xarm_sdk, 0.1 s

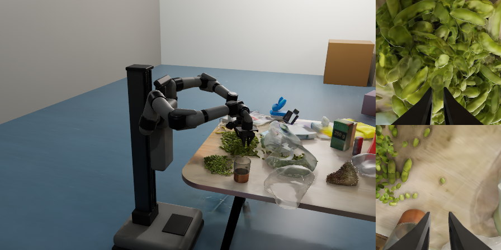R 546 -105 134, 0 0 -100, 86 50 0, 20. L 477 141 76, 0 0 -100, -84 54 0, 12. Base. Camera 746 -1729 830, -29 89 -34, 95 30 0
right.set_servo_cartesian([546.1, -105.2, 134.0, 179.8, 0.1, 120.2])
right.set_gripper_position(187)
left.set_servo_cartesian([476.7, 140.9, 75.6, 180.0, -0.3, -122.5])
left.set_gripper_position(113)
base.move(0.0, 0.0, 0.0)

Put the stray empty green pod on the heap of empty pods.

right.set_servo_cartesian([546.0, -105.4, 134.0, 179.8, 0.2, 120.1])
right.set_gripper_position(188)
left.set_servo_cartesian([475.6, 141.9, 75.6, 179.7, -0.4, -122.2])
left.set_gripper_position(280)
base.move(0.0, 0.0, 0.1)
